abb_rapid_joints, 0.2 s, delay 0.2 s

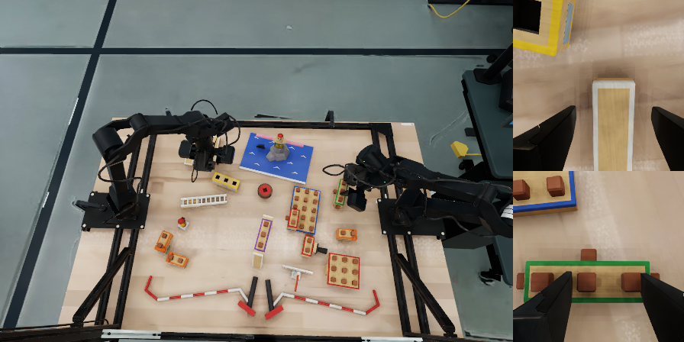R joints -38 49 18 -31 -10 -19, 99 -281 48, 15 47 -87, 96 -29 1, 45. L joints 38 107 66 -49 0 134, 196 198 35, 1 0 -100, 13 99 0, 53. Camera -307 13 1034, 42 1 -91, 2 -100 0
T_ROB_R: MoveAbsJ [-37.7,48.9,17.8,-30.5,-10.1,-19.2], vmax, fine, tool0;
T_ROB_R: g_MoveTo 45.1;
T_ROB_L: MoveAbsJ [38.0,106.6,66.3,-49.3,-0.2,134.3], vmax, fine, tool0;
T_ROB_L: g_MoveTo 53.4;

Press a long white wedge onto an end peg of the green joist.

T_ROB_R: g_MoveTo 0.0;
T_ROB_L: MoveAbsJ [38.1,107.5,65.3,-47.4,0.0,134.1], vmax, fine, tool0;
T_ROB_L: g_MoveTo 53.1;
